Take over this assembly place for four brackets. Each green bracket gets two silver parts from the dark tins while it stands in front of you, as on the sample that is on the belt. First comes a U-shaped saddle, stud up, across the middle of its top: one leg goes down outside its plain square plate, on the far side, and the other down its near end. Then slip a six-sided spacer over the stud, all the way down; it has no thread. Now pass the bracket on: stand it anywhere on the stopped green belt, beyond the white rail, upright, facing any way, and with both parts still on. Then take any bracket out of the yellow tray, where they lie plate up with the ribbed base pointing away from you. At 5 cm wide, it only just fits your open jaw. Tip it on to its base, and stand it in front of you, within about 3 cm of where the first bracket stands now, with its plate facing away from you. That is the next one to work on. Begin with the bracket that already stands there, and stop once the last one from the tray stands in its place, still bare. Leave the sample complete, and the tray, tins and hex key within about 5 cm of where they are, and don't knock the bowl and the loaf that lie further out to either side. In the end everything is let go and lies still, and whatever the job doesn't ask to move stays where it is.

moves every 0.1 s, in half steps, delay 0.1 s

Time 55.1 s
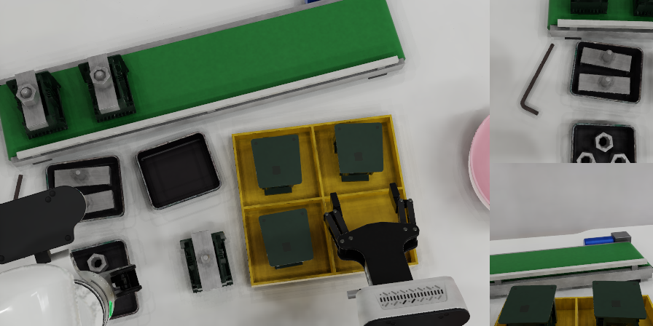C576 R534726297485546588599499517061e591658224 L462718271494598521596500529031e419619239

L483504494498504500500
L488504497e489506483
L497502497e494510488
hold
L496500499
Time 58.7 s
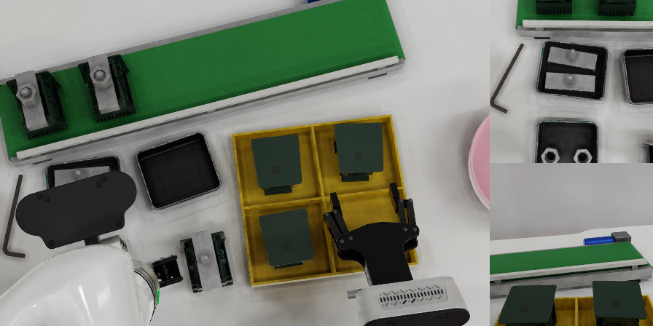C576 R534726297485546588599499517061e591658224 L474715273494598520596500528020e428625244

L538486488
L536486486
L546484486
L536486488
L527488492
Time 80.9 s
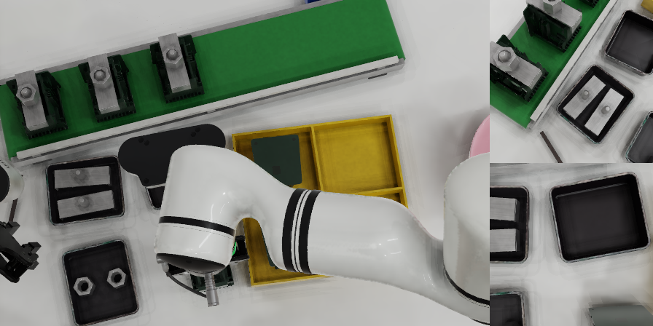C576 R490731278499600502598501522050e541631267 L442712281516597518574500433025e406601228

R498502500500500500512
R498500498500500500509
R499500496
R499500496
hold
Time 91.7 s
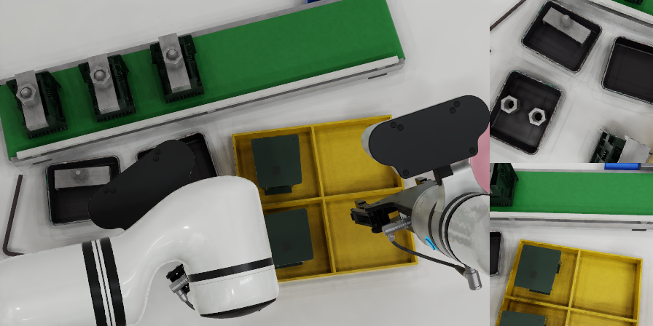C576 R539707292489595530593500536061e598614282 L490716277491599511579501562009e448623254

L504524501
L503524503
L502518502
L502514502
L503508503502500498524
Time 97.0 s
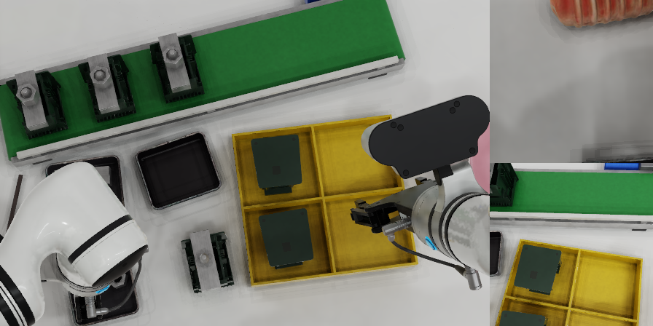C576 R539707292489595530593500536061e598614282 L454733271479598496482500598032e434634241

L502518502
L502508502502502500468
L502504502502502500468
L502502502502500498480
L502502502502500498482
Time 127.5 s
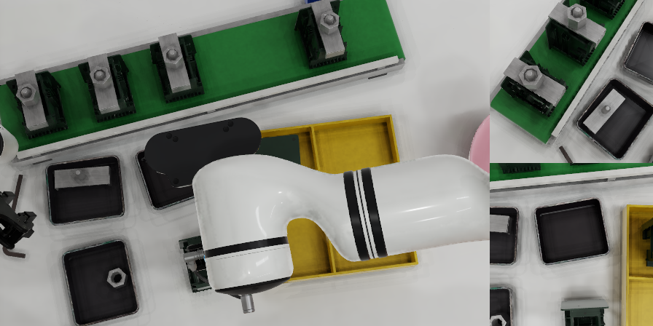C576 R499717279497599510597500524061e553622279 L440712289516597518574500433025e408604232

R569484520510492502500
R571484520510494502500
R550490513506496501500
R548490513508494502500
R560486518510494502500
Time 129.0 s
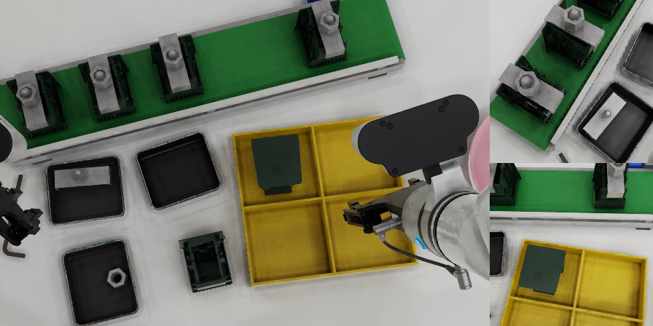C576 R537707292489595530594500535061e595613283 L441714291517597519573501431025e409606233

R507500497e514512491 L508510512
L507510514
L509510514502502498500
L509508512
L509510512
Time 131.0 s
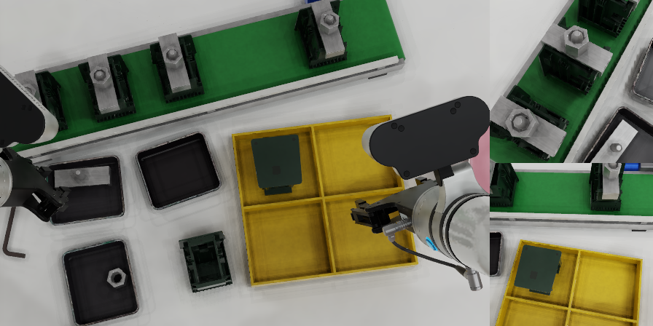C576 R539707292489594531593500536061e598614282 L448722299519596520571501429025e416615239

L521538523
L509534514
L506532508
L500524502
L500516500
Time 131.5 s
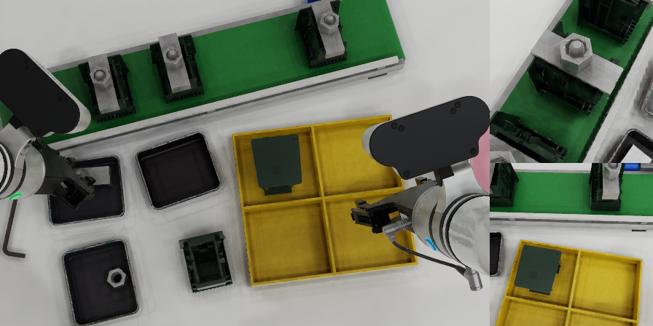C576 R539707292489594531593500536061e598614282 L452731303519596520571501429025e425622243

L498508502500498500475
L500502502500498500476
L500500502500500500487
L500500502500500500492
L500500500500500500492
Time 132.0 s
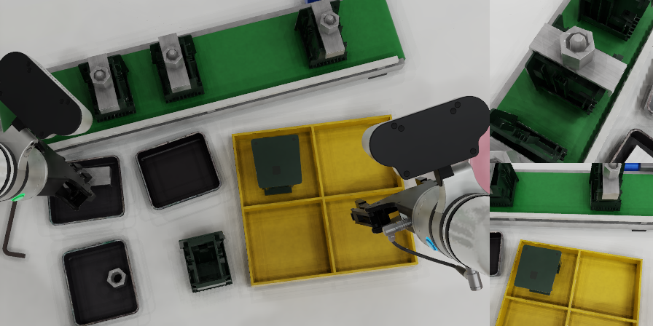C576 R539707292489594531593500536061e598614282 L452732304519596520571501430009e426623243

L498500500500500500492
L500488500
L498478500
L506464493500492500492
L511458486498484502492
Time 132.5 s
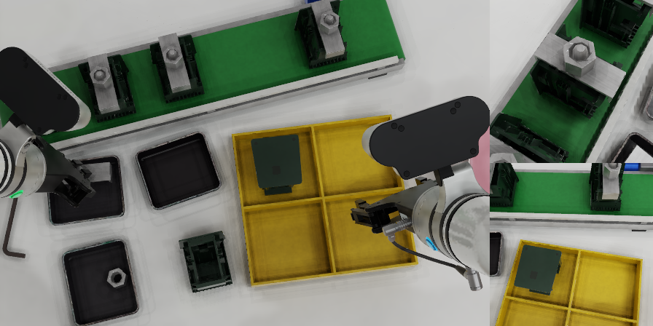C576 R539707292489594531593500536061e598614282 L452729304519596521573500432009e424621243

L522460484500478500492
L529466482502470500492
L532472475502468502492
L536472475502468502492
L538476476502468500492e500498500
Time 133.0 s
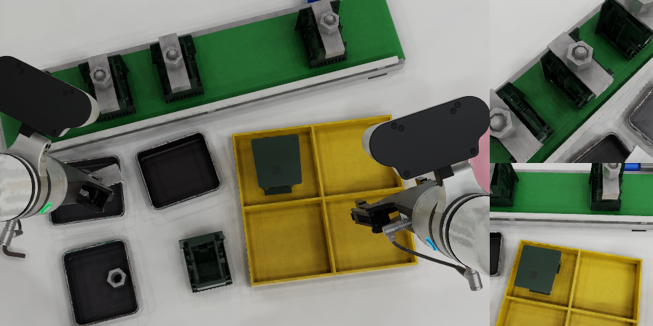C576 R539707292489594531593500536061e598614282 L458721299512596525590500457009e420612243

L537482472500468502492e502514498
L541490466498466500492
L544492467500466500492
L542494467500466502492
L544494467500466502492
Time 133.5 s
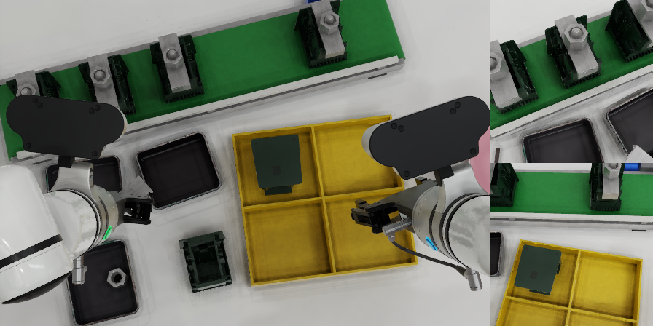C576 R539707292489594531593500536061e598614282 L468717292503596528600499490009e423614245

L544494469500466502492
L542494469500466502492
L544494469500464500492
L544494469500464500492
L542494470500464502492
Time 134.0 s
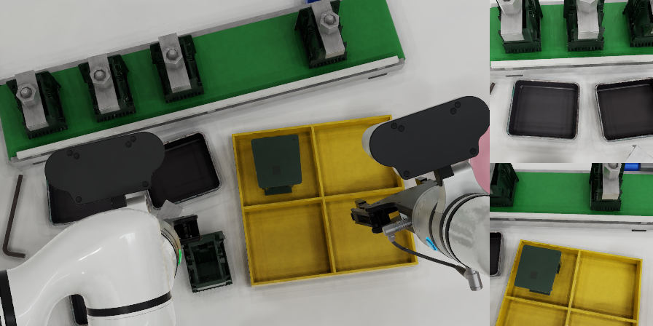C576 R539707292489594531593500536061e598614282 L478716284494596527597499525009e434622249

L542494470500464502492
L539494472500462502492
L539494472500462502492
L539494472502464502492
L534494475502468502492
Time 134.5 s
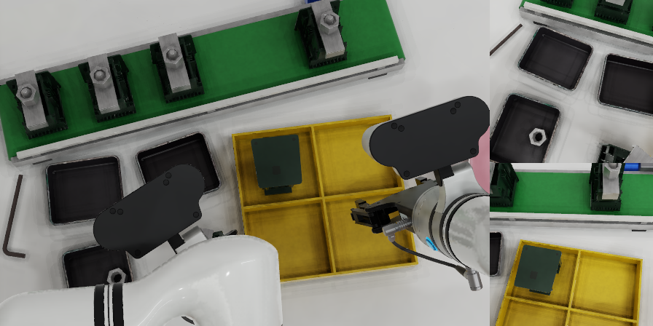C576 R539707292489594531593500536061e598614282 L489714277485596523582499557009e449628252

L522496483500478502492
L517496487500482502492
L515496487500482502492
L515498487500486500492e524488510
L510498490500488500492e520482513
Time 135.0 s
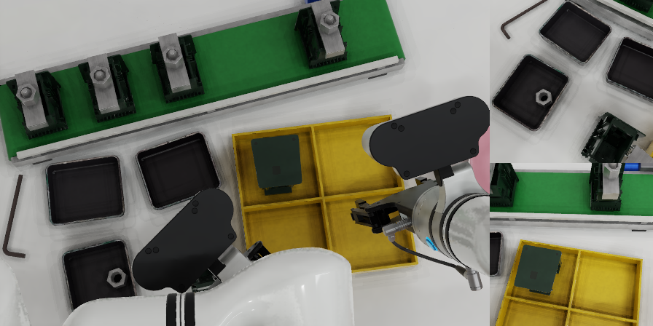C576 R539707292489594531593500536061e598614282 L496714272481596519569499572009e459631252

L509498496500490502492
L505500497500494502492
L506500493500492500492
L506498491500490502492e516484510
L508498494500490502492e518478512
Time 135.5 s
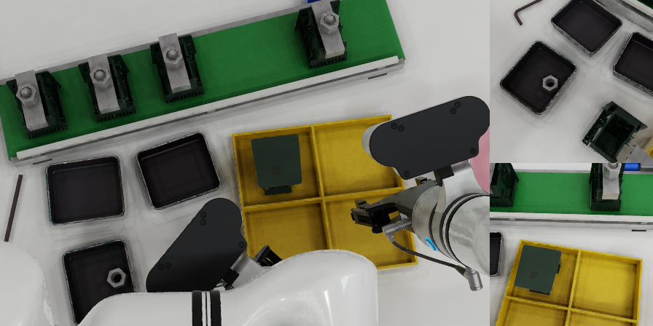C576 R539707292489594531593500536061e598614282 L498713270479596517563500578009e463629253

L504498501
hold
hold
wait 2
L490502508
L482502516
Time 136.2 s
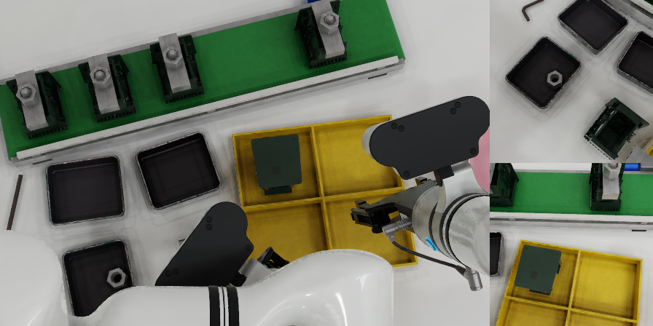C576 R539707292489594531593500536061e598614282 L499713270478596517560500580009e464626255

L464504531
L454508541
L459512534e470482507
L477516519e484484507
L492518508
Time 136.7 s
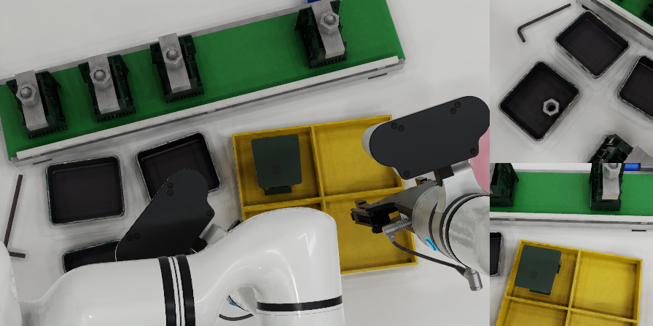C576 R539707292489594531593500536061e598614282 L491715277478596517560500580009e458624255

L497520503
L500522500
L500524500
L500518500
L500514500
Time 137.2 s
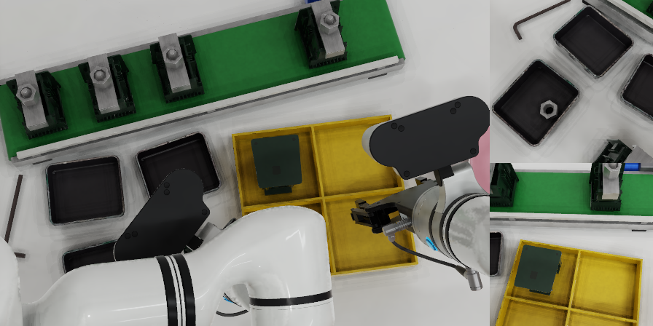C576 R539707292488594531593500536061e598614282 L490720278478596517560500580009e458625255

L502508500500500500525e503492505
L502502500500500500525e503490505
L500500500502500500520
hold
hold
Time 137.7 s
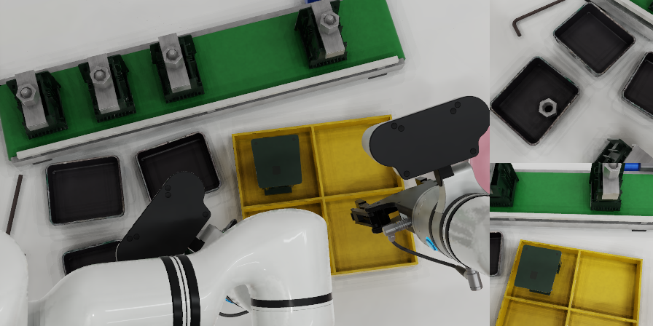C576 R539707292488594531593500536061e598614282 L490721278478596517559499581032e459624255

hold
hold
L502486498
L505472497
L503456497500494500500
L499450494498490500500
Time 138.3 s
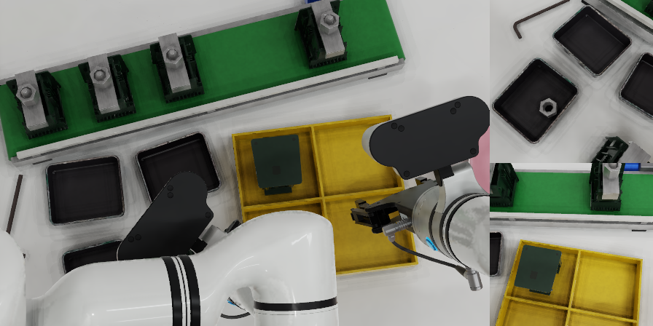C576 R539707292488594531593500536061e598614282 L491718277478596517559499581032e459623256

L487468495498478498500
L476490499498466498500
L468504497498462498500e484496500
L466510498498460498500e482498500
L467512501498460498500
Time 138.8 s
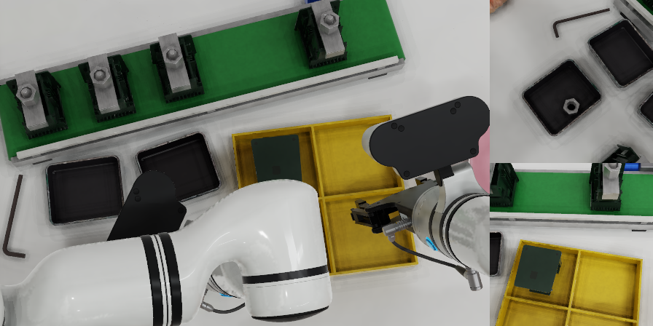C576 R539707292488594531593500536061e598614282 L486713276476597510538499593032e456621257

L469512499498458498500
L469512499499458496500
L467512499501458496500
L469512499501460496500
L475512501501466496500
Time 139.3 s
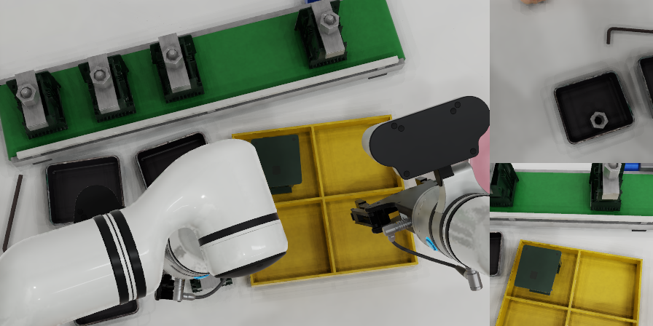C576 R539707292488594531593500536061e598614282 L478716276477597501502499600032e451623255

L481508502500474498500
L485506501498478498500
L488506499498480498500
L485506501500480498500
L490506500500480498500
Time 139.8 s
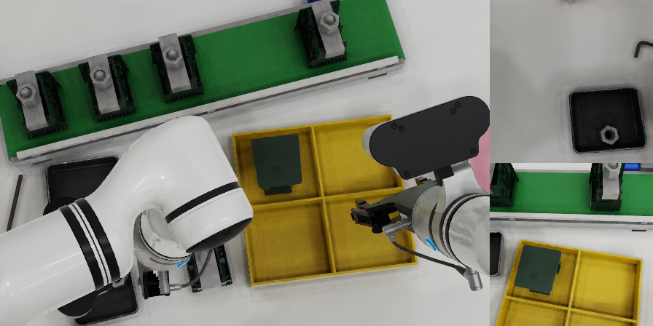C576 R539707292488594531593500536061e598614282 L473718276478597496481500598032e447624254

L494504501500488498500
L494504501500490498500
L491504502500486498500
L496502501500490498500
hold
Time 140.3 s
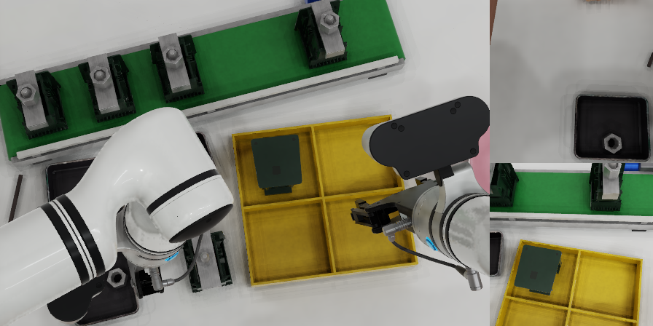C576 R539707292488594531593500536061e598614282 L470719276479598494471500596032e445625253

hold
hold
L494510499
L486518497
L469536491
L459548489
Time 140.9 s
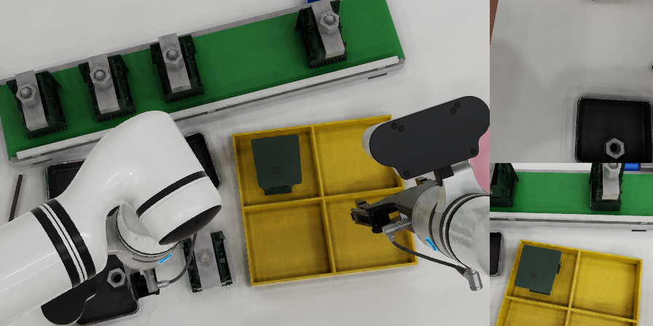C576 R539707292488594531593500536061e598614282 L469722275480598494470500595032e444626252

L463550490
L477548495
L491542496
L497536497
L500524500
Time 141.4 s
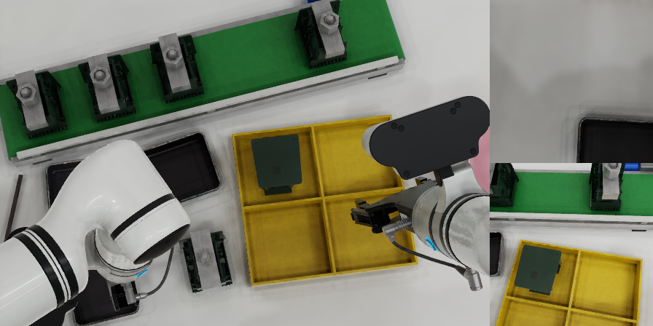C576 R539707292488594531593500536061e598614282 L463733273480598494470500595032e442631248

L500516502
L498508502500500500468
L498504500502500500468
L498502500502500500480
L500502500500500500481
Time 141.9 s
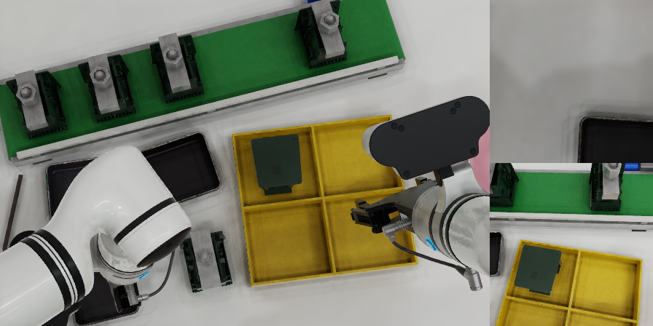C576 R539707292488594531593500536061e598614282 L463735273480598494469499595020e443632247

L500502500500500500481
L498500502500500500481
L498490500
L500480500
L502458498500510502490
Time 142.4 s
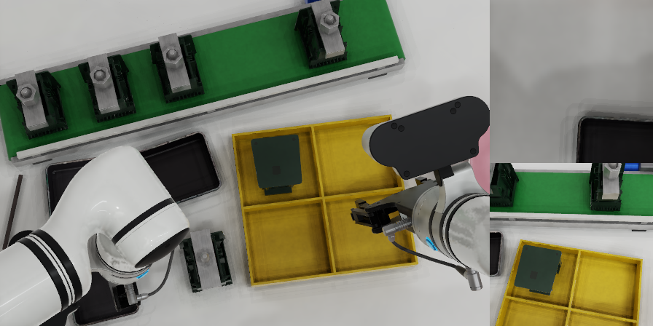C576 R539707292488594531593500536061e598614282 L463734274481598495469499595020e442631248

L504442501500518502490
L508436502500528500490
L510436500500536500490
L516442500500538502490
L522448501500540502490
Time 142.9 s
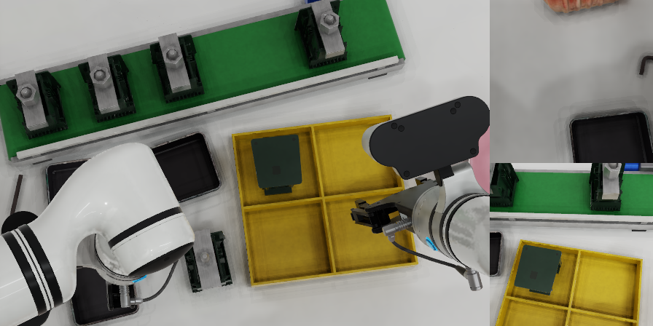C576 R539707292488594531593500536061e598614282 L465721274480598499490499600020e439625250

L536462502500540500490
L547472502500540500490
L555480502500540502490
L559484501500540502490
L557486501500538502490
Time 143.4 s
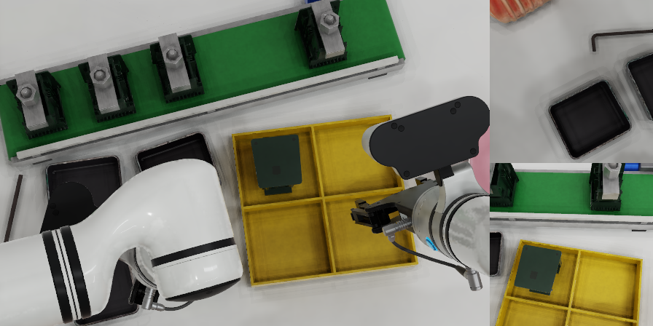C576 R539707292488594531593500536061e598614282 L476713275481598506526499597020e443620254

L549488499500534502490
L535490500500524502490
L527492500500520502490
L522492501500518500490
L520494501500516500490
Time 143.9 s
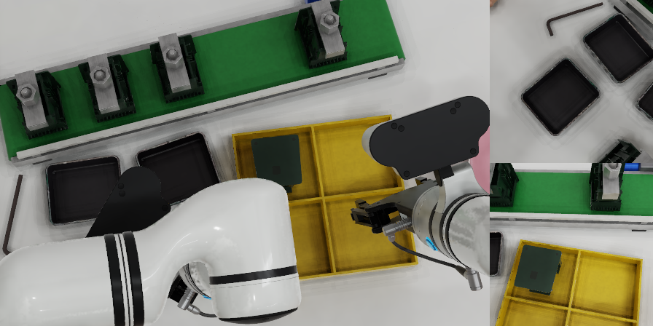C576 R539707292488594531593500536061e598614282 L487711275482598511548499588020e451619257

L521494499500512500490
L521496499500510500490
L513496499500508500490
L512496501500508500490
L514496501500510500490
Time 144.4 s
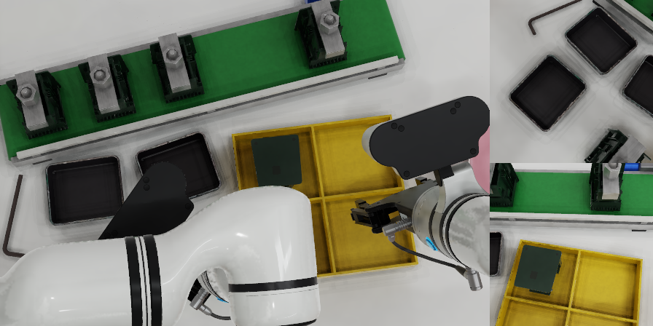C576 R539707292488594531593500536061e598614282 L491710276483598512556499583020e454618258

L516496500500510500490
L510498500
L504500499
hold
hold
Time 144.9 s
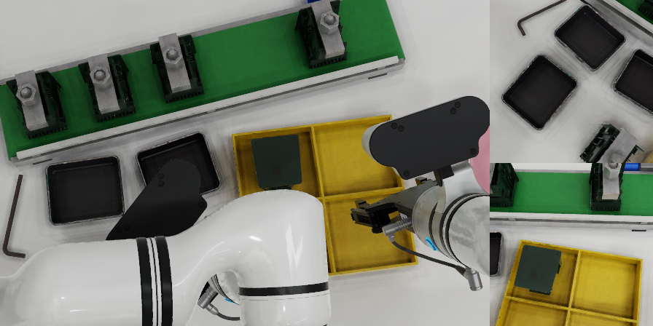C576 R539707292488594531593500536061e598614282 L493709276484598513560499580020e455617258

L495500505
L490502510
L482506514
L480512514
L487516511
L494520507
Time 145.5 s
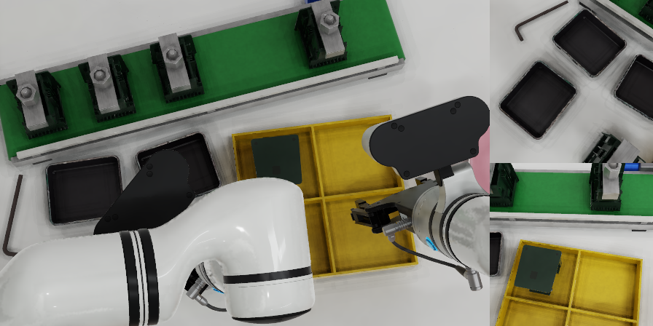C576 R539707292488594531593500536061e598614282 L490711278484598513561499580020e453618258

L500524502
L500526500
L498528500
L498530500
L498524500
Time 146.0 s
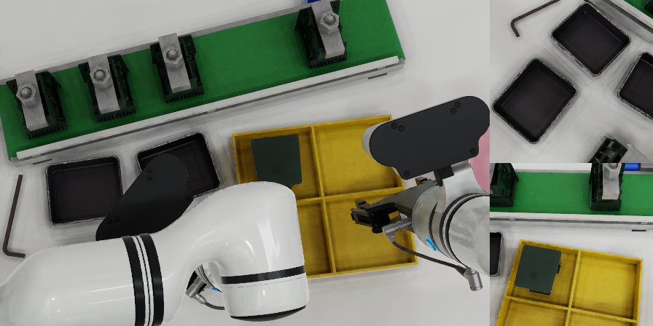C576 R539707292488594531593500536061e598614282 L490717278484598513560499580020e454621257

L500516500
L500508502500500500514
L500504502500500500513
L498500500500500500512
L500500500
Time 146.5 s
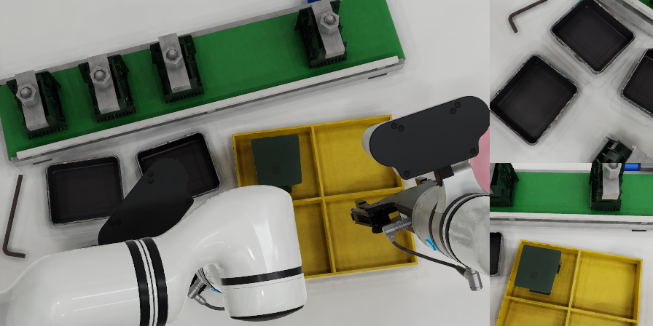C576 R539707292488594531593500536061e598614282 L490720278484598513560499580031e454622256

hold
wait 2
L502488500
L502476498
L495460495500504502500
L488452491500510502500
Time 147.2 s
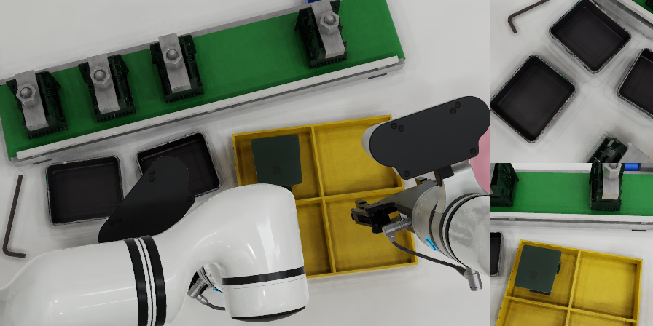C576 R539707292488594531593500536061e598614282 L490717278484598513561499579032e453621256

L467464492500522502500
L448482492500532502500
L436496494502534502500
L438500494502536500500
R485504493 L436500492500538500492
